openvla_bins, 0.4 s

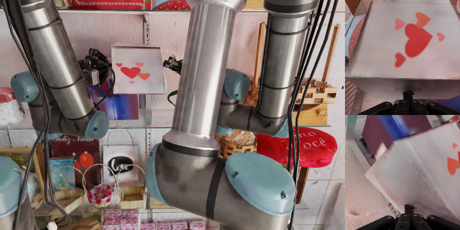R -21 -181 859, -65 -34 68, -63 -27 -73, 0. L -213 -178 849, 52 -35 78, -3 91 42, 1. Camera 421, 1 -93 -38

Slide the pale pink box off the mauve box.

142 136 133 128 133 130 1 142 136 136 127 131 129 0
